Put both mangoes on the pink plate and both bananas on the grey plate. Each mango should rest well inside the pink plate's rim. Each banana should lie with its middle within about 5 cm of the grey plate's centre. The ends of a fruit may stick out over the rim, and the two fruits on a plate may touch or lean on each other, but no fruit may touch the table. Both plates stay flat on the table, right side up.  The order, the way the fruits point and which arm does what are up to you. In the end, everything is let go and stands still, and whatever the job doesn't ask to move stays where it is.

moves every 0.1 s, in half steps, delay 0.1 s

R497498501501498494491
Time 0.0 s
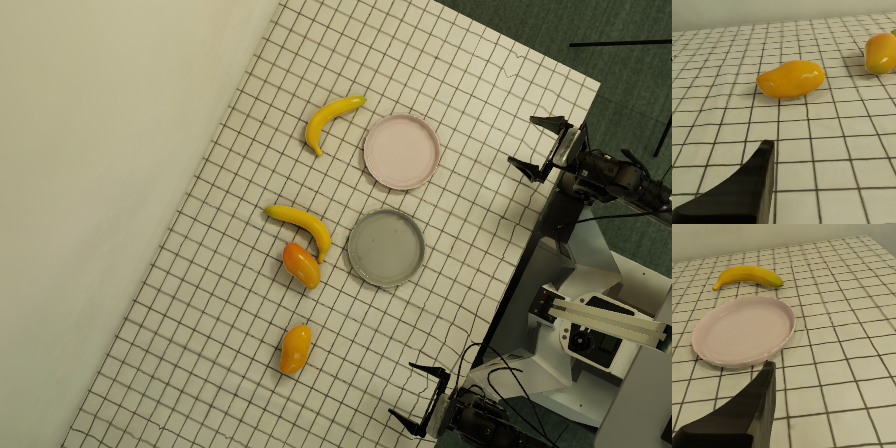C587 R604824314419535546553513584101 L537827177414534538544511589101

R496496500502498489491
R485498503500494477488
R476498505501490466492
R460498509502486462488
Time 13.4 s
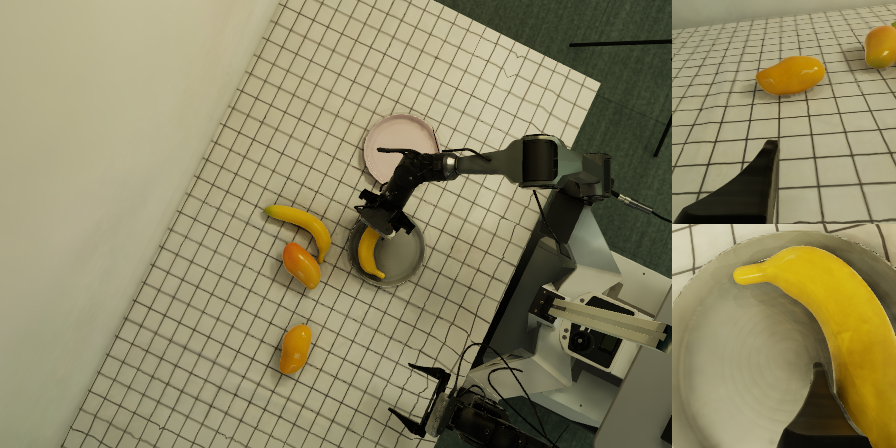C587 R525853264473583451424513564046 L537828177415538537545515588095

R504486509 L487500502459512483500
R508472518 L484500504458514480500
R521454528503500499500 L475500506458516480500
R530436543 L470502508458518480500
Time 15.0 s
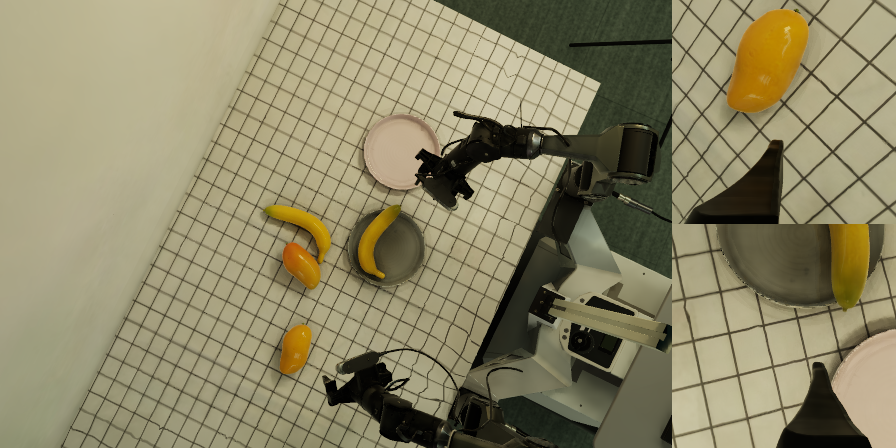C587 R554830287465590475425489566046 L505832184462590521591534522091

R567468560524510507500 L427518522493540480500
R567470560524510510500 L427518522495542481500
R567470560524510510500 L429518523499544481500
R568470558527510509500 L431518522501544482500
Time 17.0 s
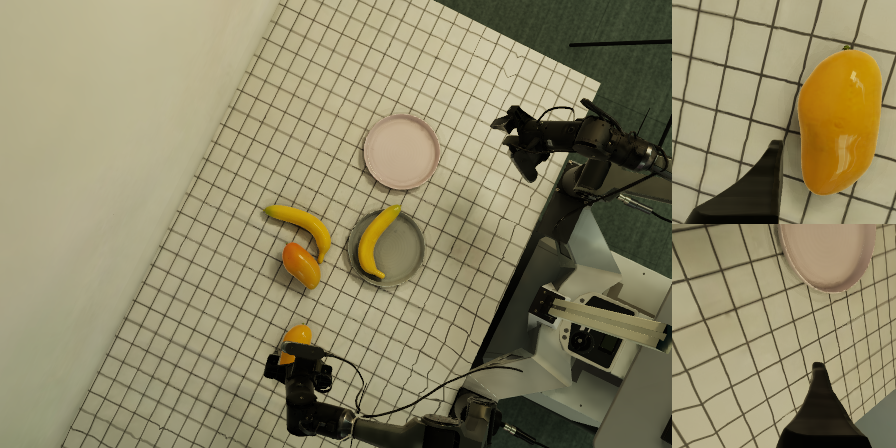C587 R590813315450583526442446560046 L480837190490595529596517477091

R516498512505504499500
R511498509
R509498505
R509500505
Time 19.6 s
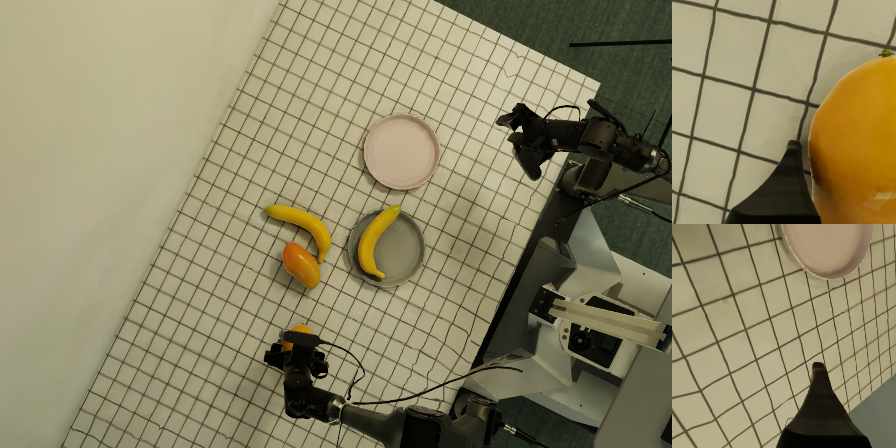C587 R592813317451582529442444560046 L478853195491595529596516477070

L500500500500500500488
L500498500500500500490
L500498500500500500491
L500498500500500500494
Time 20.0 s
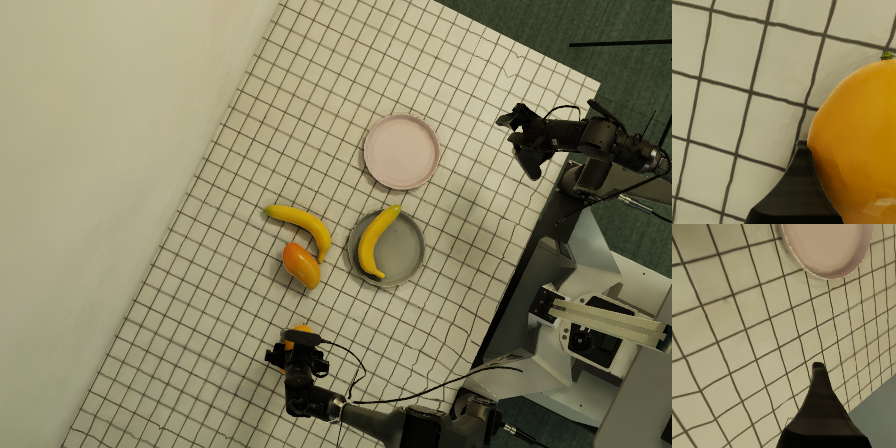C587 R592813317451582529442444560046 L478853195491595529596516477062

L500498500500500500494
L502484504500500500504
L507472509
L515458525500502500500
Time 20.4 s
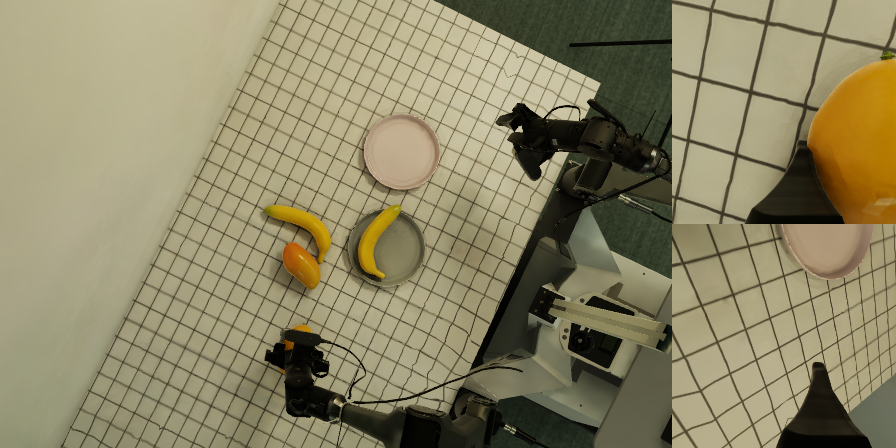C587 R592813317451582529442444560046 L478853195491595529596516477062

L524446542498506499500
L532446556498508499500
L536450565498508499500
L537456568498506499500
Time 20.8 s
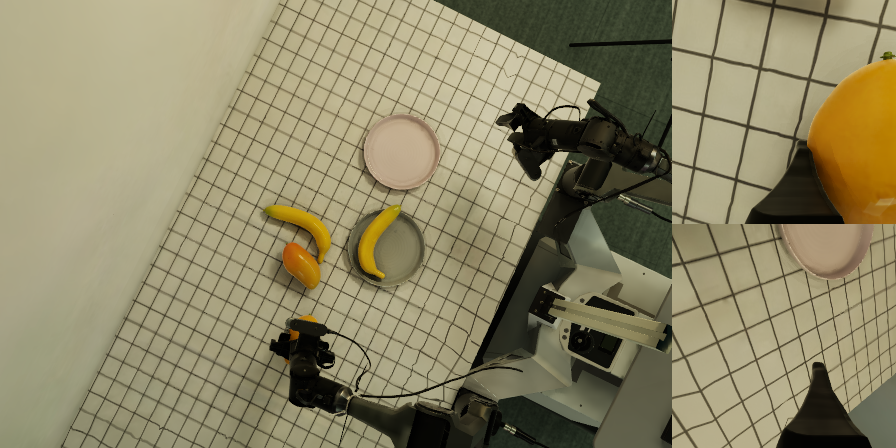C587 R592813317451582529442444560046 L483847202493595529596515474062

L538460569498506499500
L538462569
L538464569500504500500
L538466569500504500500
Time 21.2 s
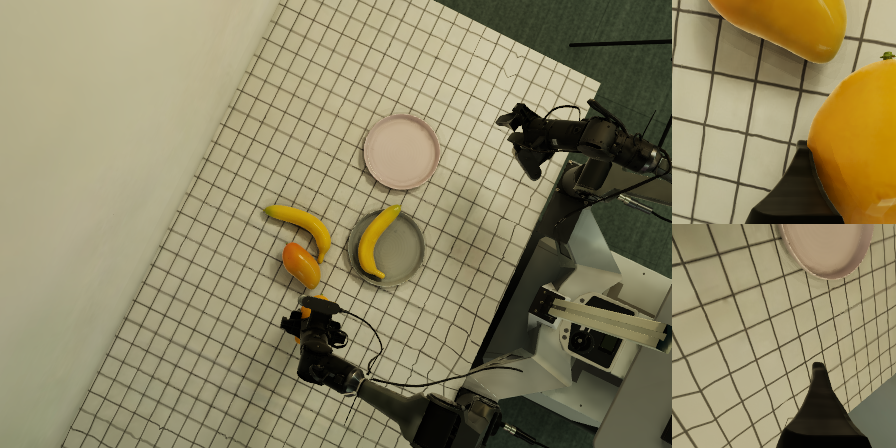C587 R592813317451582529442444560046 L489843214495596528595513471062

L538466569500506500500
L538468569
L538468569499504502500
L538468569501504503500
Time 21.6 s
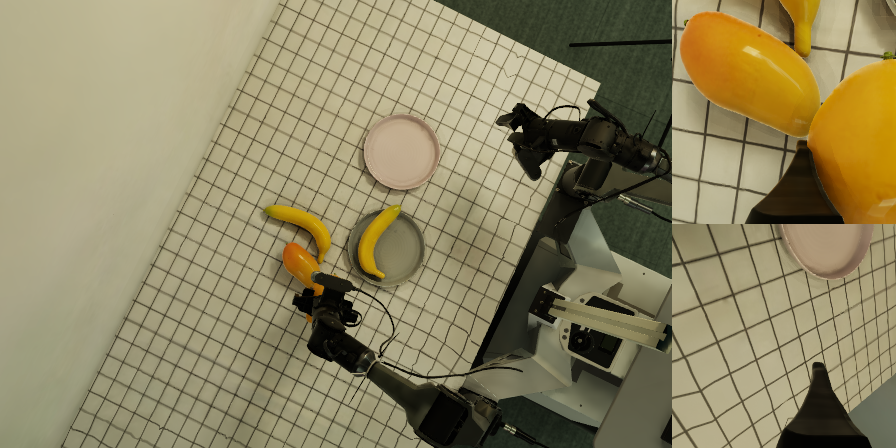C587 R592813317451582529442444560046 L496841226497596528594512468062

L538470569
L540474570502504501500
L540476570
L540482570
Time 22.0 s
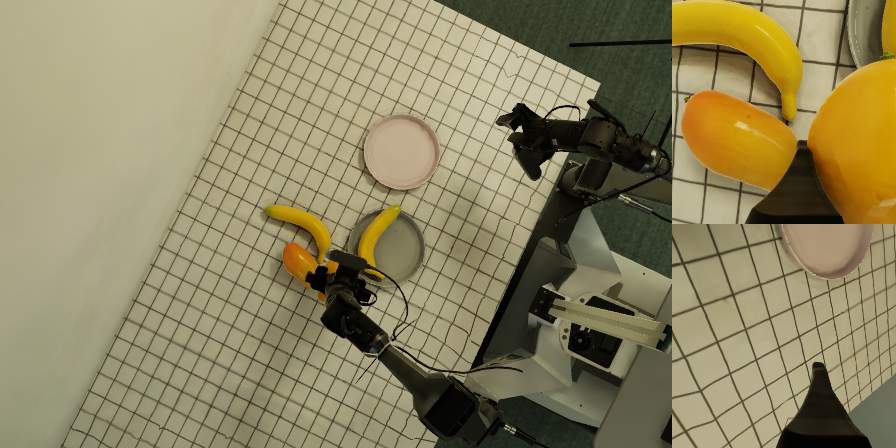C587 R592813317451582529442444560046 L504837239497595530593513465062

L541486568500502500500
L541488568
L541488568500504500500
L542488571
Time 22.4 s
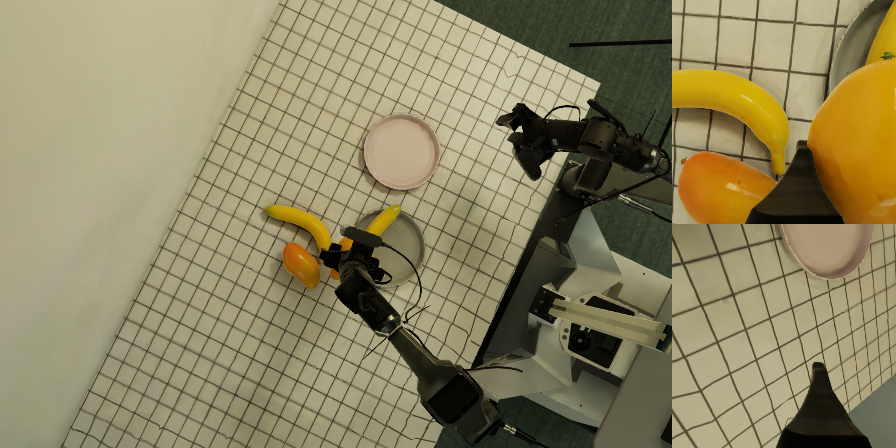C587 R592813317451582529442444560046 L511835251498595530592513464062

L543488569502502501500
L543488569
L541490568502502501500
L540490570
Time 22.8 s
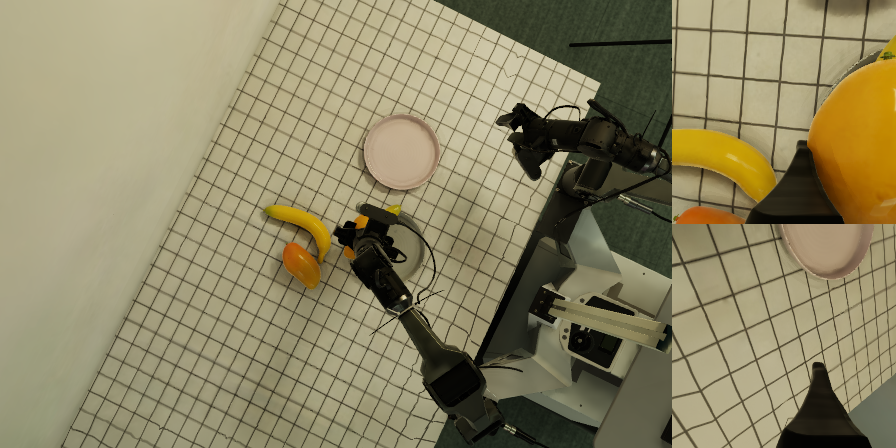C587 R592813317451582529442444560046 L519834263499595531592513462062

L540490570502502501500
L543492569504500500500
L543492569
L545494570504500500500
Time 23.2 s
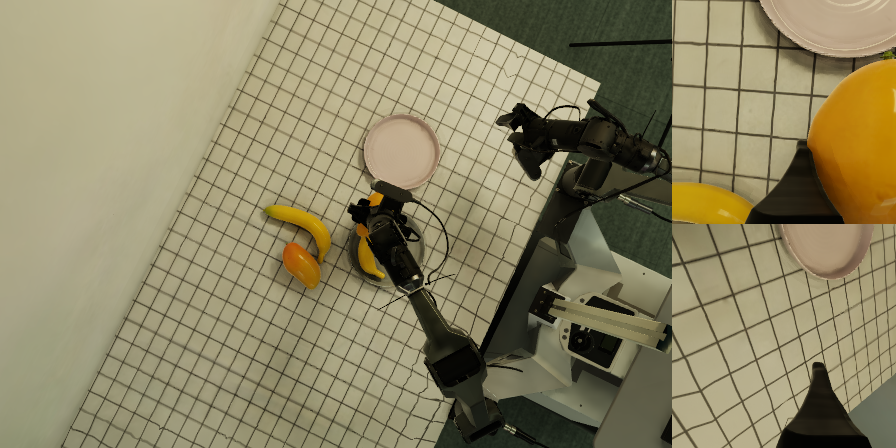C587 R592813317451582529442444560046 L527834275500594533591514461062

L543494569505500503500
L544496567506500501500
L544498567506500501500
L546500568506500501500
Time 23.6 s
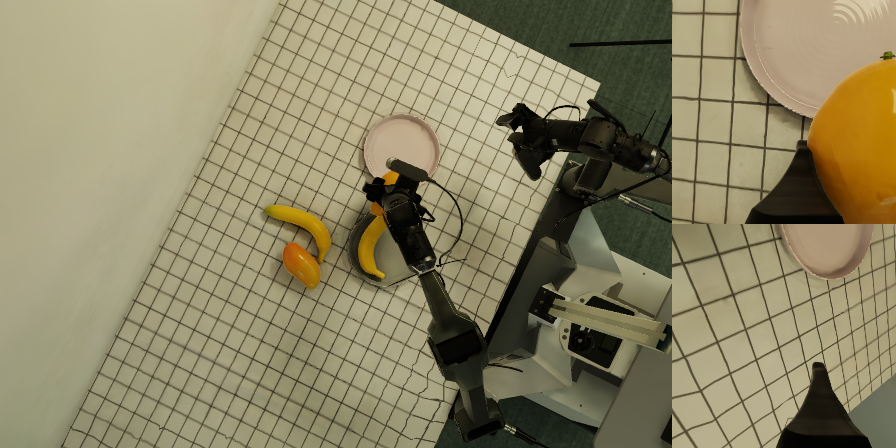C587 R592813317451582529442444560046 L535834287500593536591515460062

L547502567508500502500
L546508564509498501500
L546512564509498501500
L542522559509498501500
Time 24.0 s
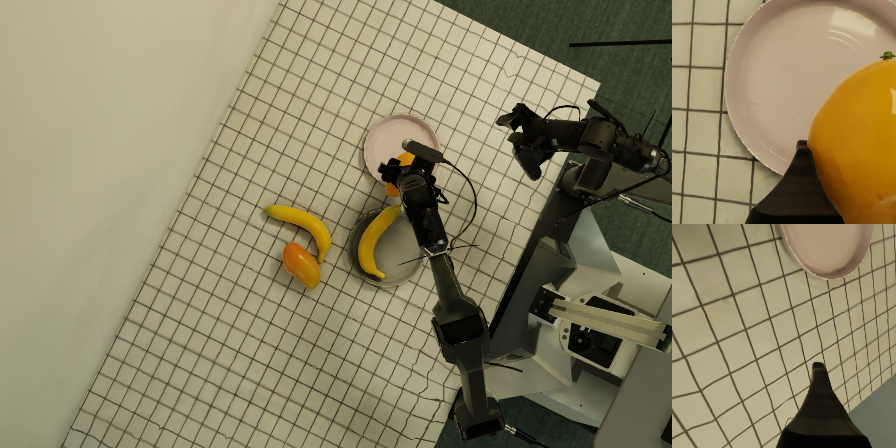C587 R592813317451582529442444560046 L543837298501592540590516460062

L536528549506500501500
L524520535
L510520527
L502518520
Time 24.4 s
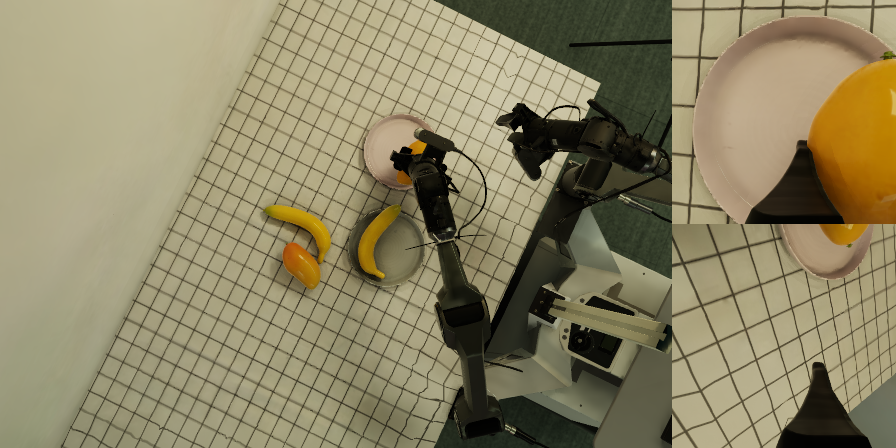C587 R592813317451582529442444560046 L550843304502591540590516460062

L500518516
L500518516
L500514512
L498512511
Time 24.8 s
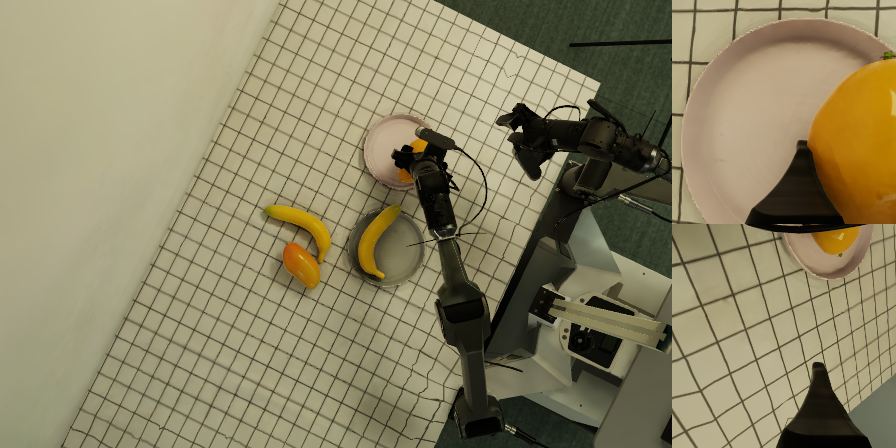C587 R592813317451582529442444560046 L551847306502591541590516460062

L497512510
L497512510502498501500
L496512511
L496508511
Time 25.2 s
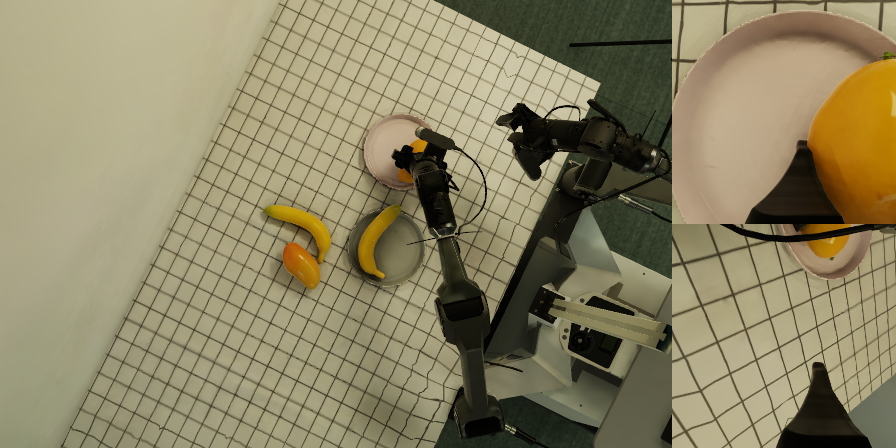C587 R592813317451582529442444560046 L551851307502591540590516460062

L496498511
L496492511
L494492510
L495492509
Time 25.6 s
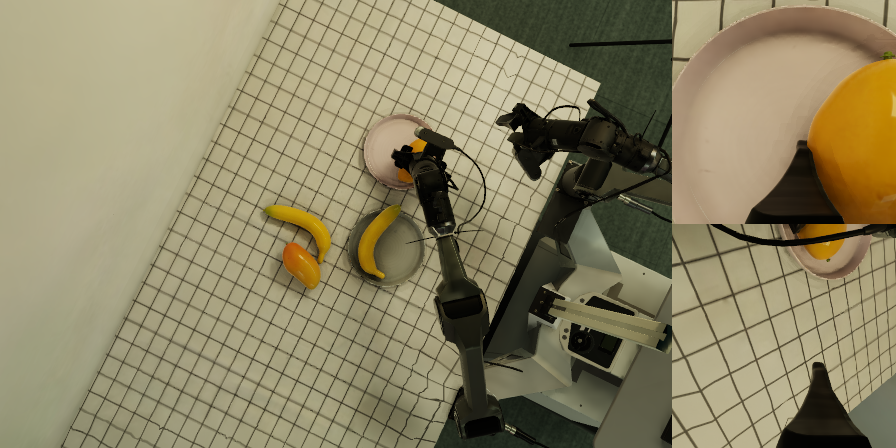C587 R592813317451582529442444560046 L551852307502592540590516460062

L496492507
L496492507
L496492507
L497494505
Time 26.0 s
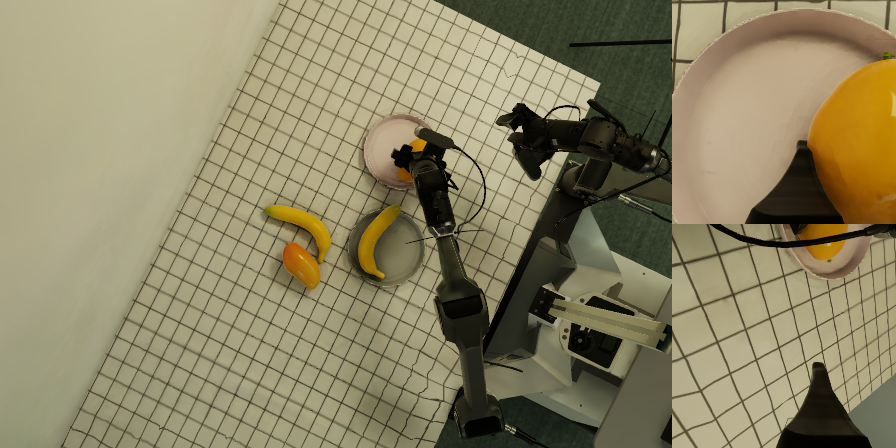C587 R592813317451582529442444560046 L551852307502591541591516461062

L498494503
L499496502
hold
hold
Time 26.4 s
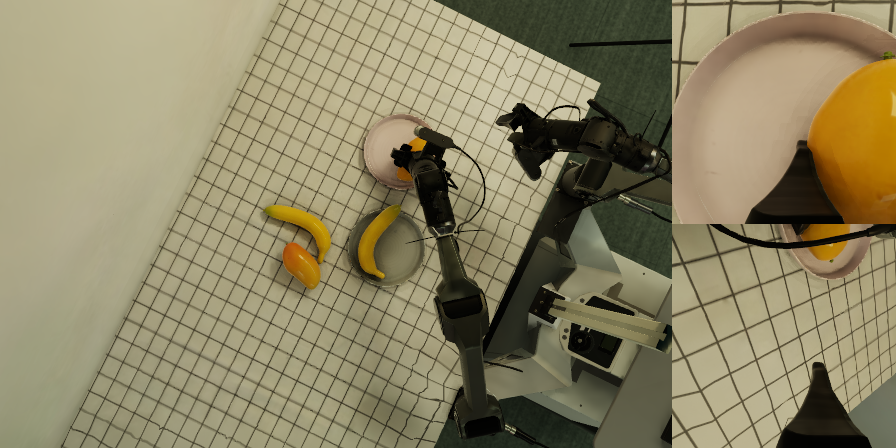C587 R592813317451582529442444560046 L551851308501591542591517461062

hold
hold
L500498500500500500514
L500498500500500500513
L500498500500500500508
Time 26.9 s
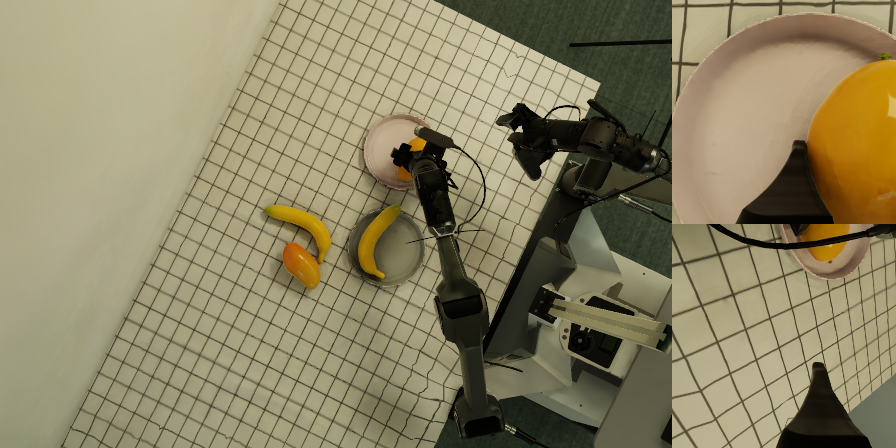C587 R592813317451582529442444560046 L551851308501591542591517461070

hold
hold
hold
L500484493
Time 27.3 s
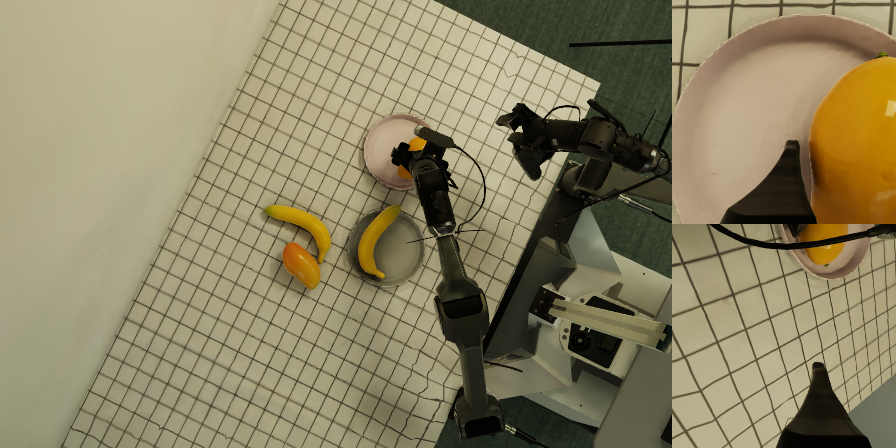C587 R592813317451582529442444560046 L551851308501591542591517461074

L500470484
L494450471498498499500
L490436462497494498500
L471440455495482497500
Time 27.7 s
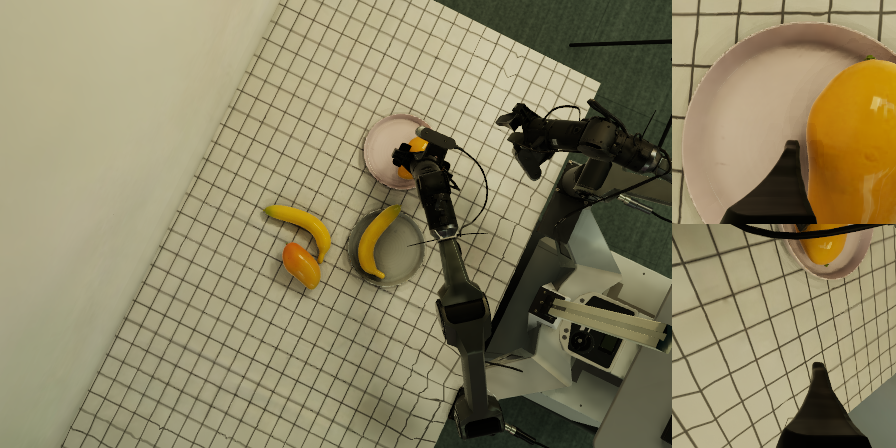C587 R592813317451582529442444560046 L551845307501590543591518462074

L454450448492472493500
L437468442489460491492
L427480439487454490492
L422488438487450490491
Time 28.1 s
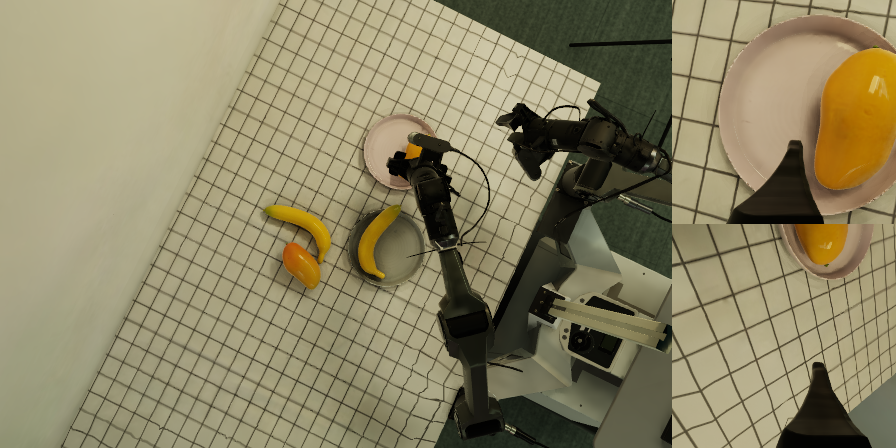C587 R592813317451582529442444560046 L545835301497591542596515475069

L422492438489448491495
L421496440492448490500
L424498439492448490500
L424500439493448491500
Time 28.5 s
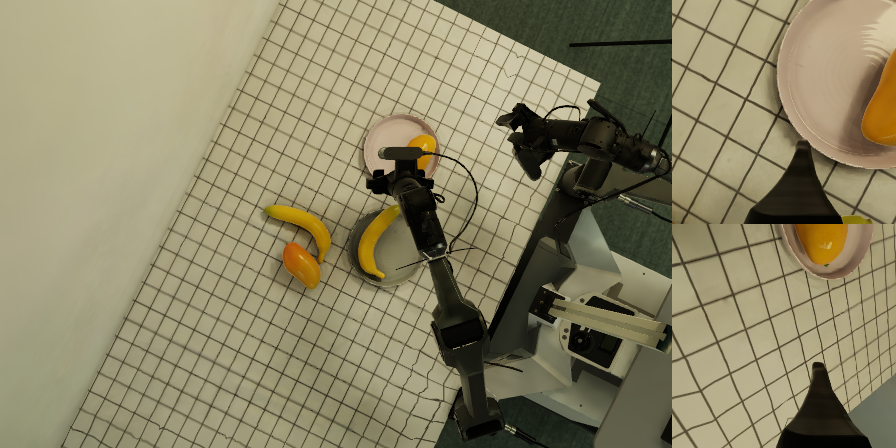C587 R592813317451582529442444560046 L533833293489592537599510503063

L424502439493448491500
L424504439495448493500
L425506442497448494500
L426506440497448494500
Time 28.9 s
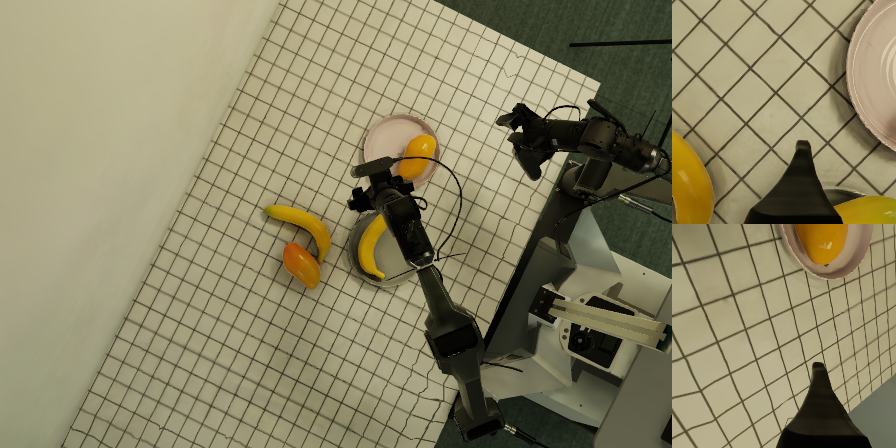C587 R592813317451582529442444560046 L522832286482593533595507532063

L425506442499448495500
L425508442500448496500
L425510442502448497500
L424514444504448498500
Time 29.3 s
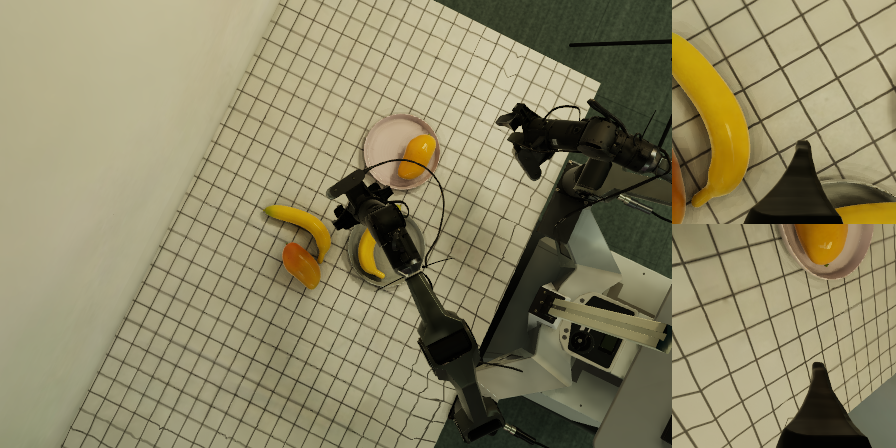C587 R592813317451582529442444560046 L511832278476593527582505557063

L427514450505450499500
L445510463504464498500
L454514468503470499500
L459518471503476499500
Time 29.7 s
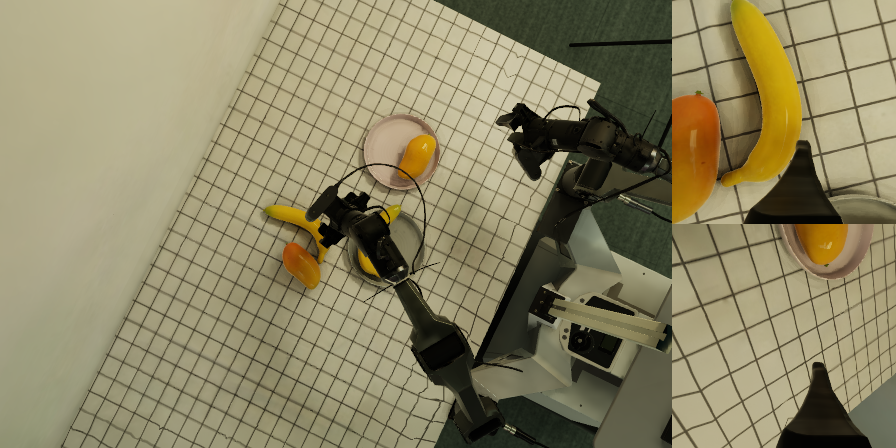C587 R592813317451582529442444560046 L501833272470593523565502576063

L461520475503476499500
L466522475503480499500
L471520478500484500500
L478524482498488499500
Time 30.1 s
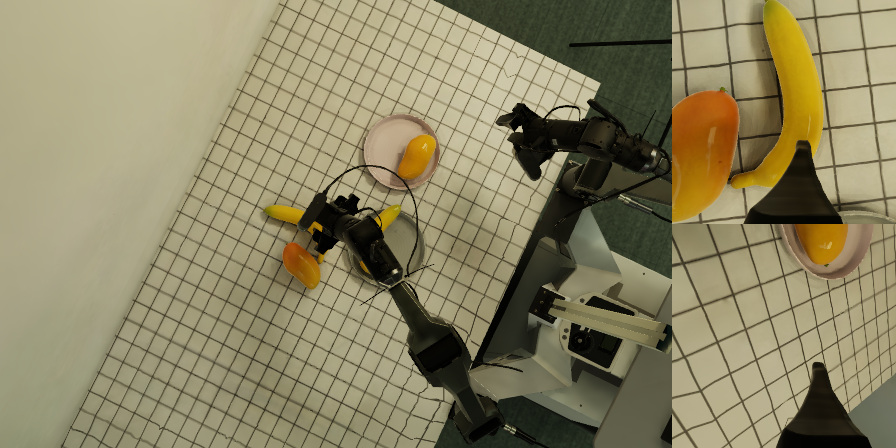C587 R592813317451582529442444560046 L496834270467592522556500583063

L480524483498490499500
L481528484498492499500
L481530484498492499500
L481532484497490498500
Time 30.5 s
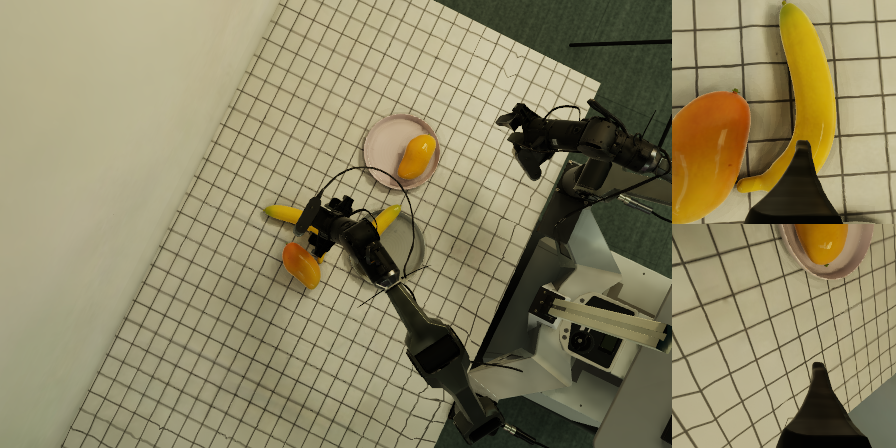C587 R592813317451582529442444560046 L494835269466591522552499586063

L482530483497492498500
L487526486497494498500
L491518488
L493518489
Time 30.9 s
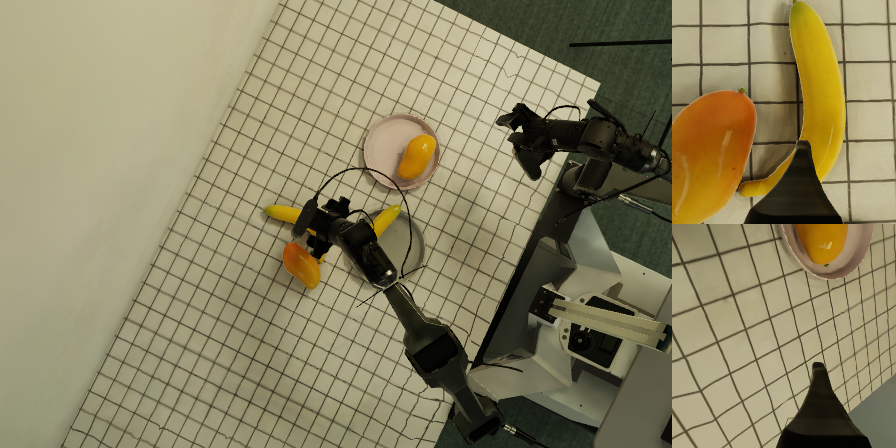C587 R592813317451582529442444560046 L493837268465591521549498587063

L493518489
L493518489
L494516490
L497512494
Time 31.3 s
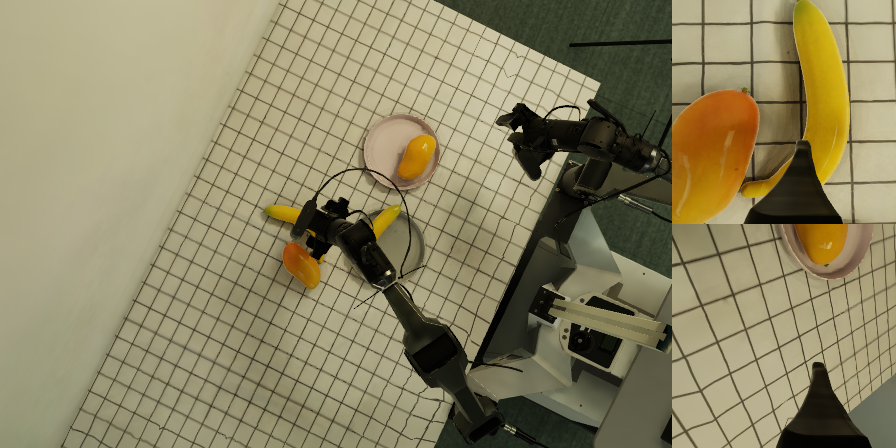C587 R592813317451582529442444560046 L492838268465592520548499588063

L499506497
hold
hold
hold
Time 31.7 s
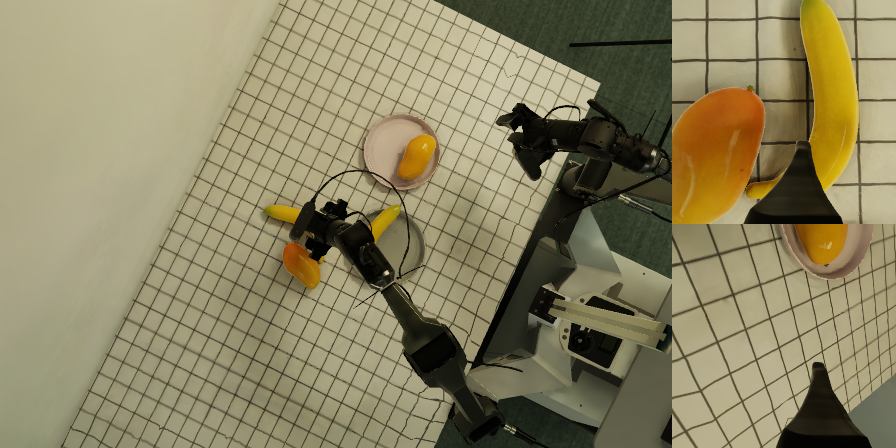C587 R592813317451582529442444560046 L492839267466592519548499588063

L489526507
L479550513
L471570518
L465570521
L470548520
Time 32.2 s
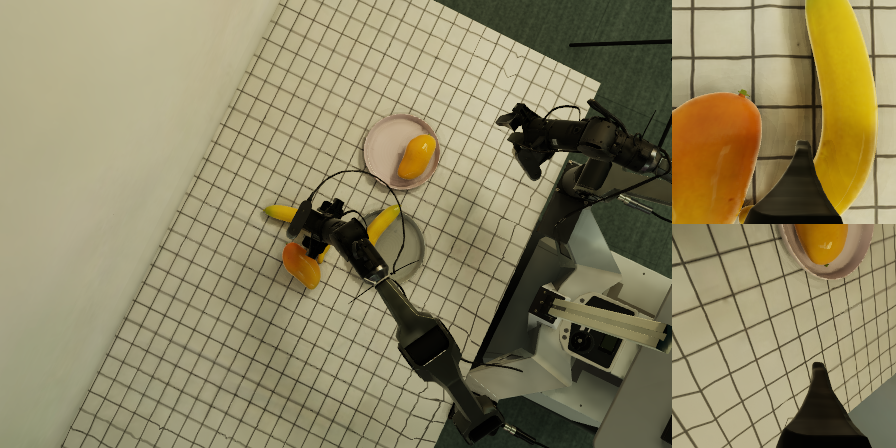C587 R592813317451582529442444560046 L489849268467593518548500588063

L477526516
L486506513
L491496511
L495490509502502504494
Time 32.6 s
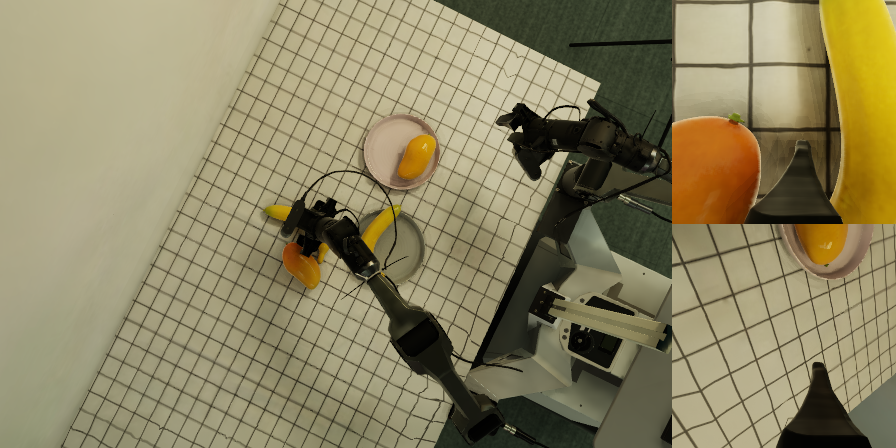C587 R592813317451582529442444560046 L486856269467593518547500588063

L495490509502502504494
L496490507503502502488
L498490508503502502488
L499490506502502501488
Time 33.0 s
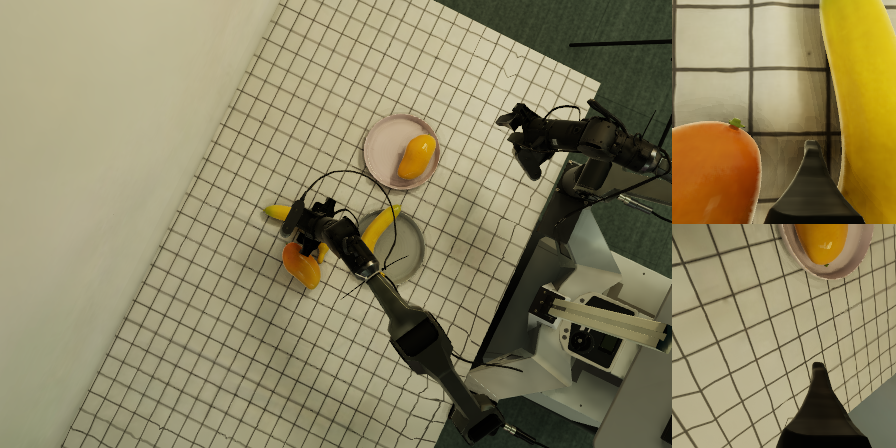C587 R592813317451582529442444560046 L486856269466592518547500588050

L499490506502502501488
L500492504502502501488
L502498501500500500488
L503500499500500500488
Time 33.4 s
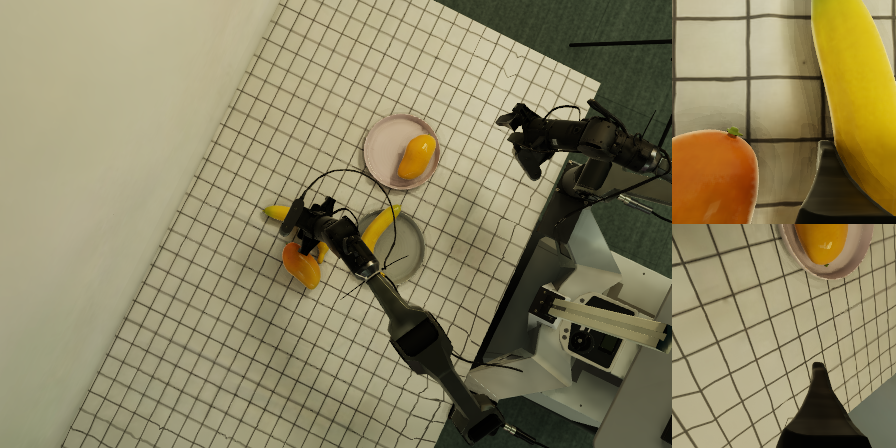C587 R592813317451582529442444560046 L485855270465592519548500588037

L503500499500500500489
L503500499500500500494
L503500499500500500494
L505484499498502499494
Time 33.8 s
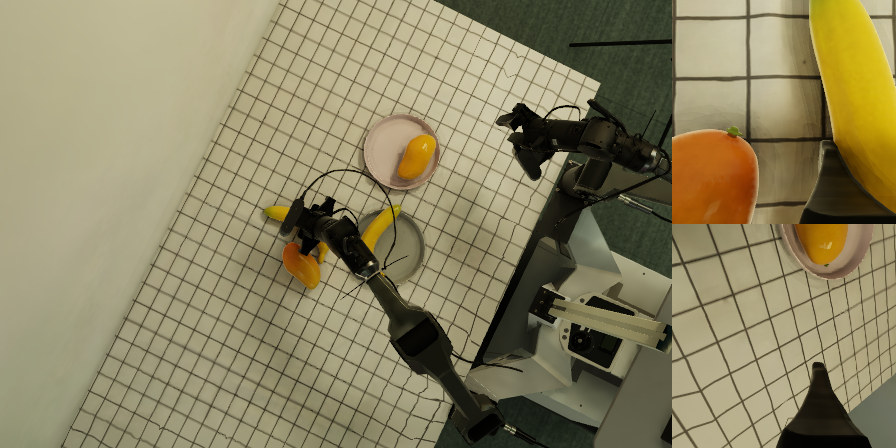C587 R592813317451582529442444560046 L485855270465592519548500588036

L508468498498504499504
L524450491495514501500
L536432486492522502500
L555436481488534505500
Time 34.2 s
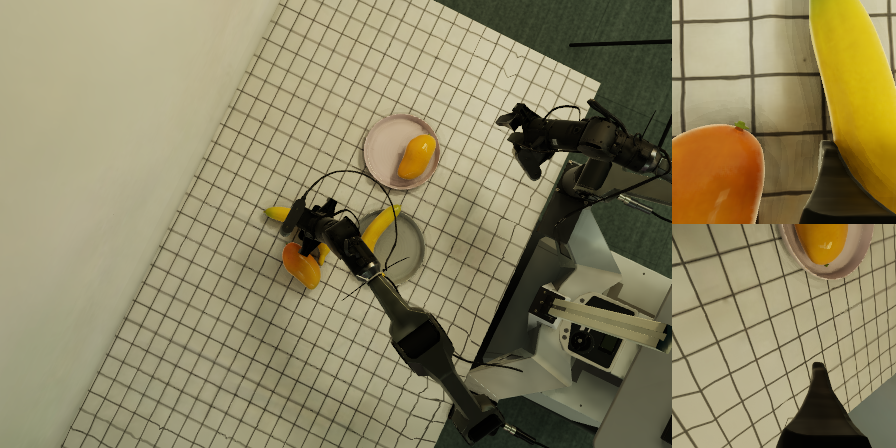C587 R592813317451582529442444560046 L486851269466592519551502586036

L570450476485542505500
L577464471483546506500
L578468474486548508500
L577468475488550509500
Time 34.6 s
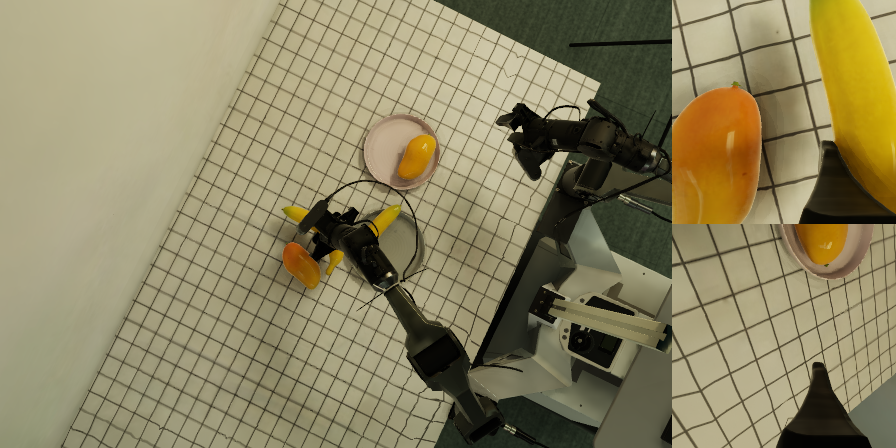C587 R592813317451582529442444560046 L497843264468593518569509572036

L576468473489550510500
L576472473491550511500
L577474471490550513500
L577476471492550514500
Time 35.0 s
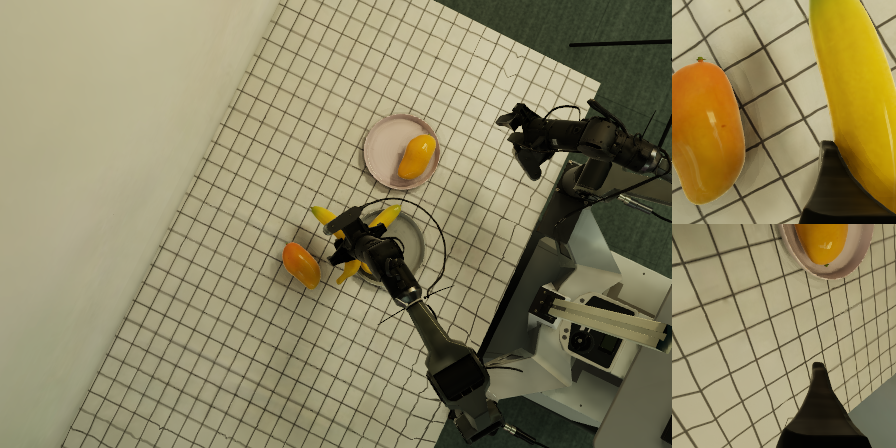C587 R592813317451582529442444560046 L510839258470593521585516550036

L577476471492550514500
L575478470492548514500
L575482470492548514500
L577486471494550515500
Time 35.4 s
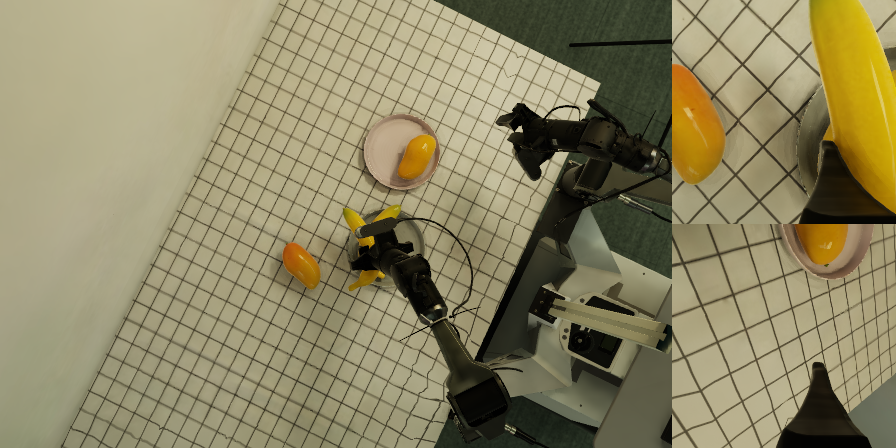C587 R592813317451582529442444560046 L523836252471593524594523524036

L577492471494550515500
L572506472496548514500
L568518475496548514500
L552540482497538512500
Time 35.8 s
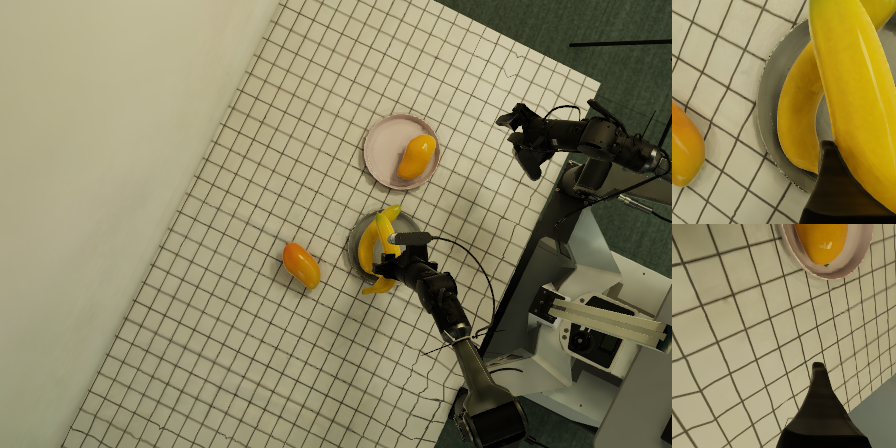C587 R592813317451582529442444560046 L535836246472592528596529498036

L538550490499530509500
L522540499501518505500
L511536504501510503500
L506536506
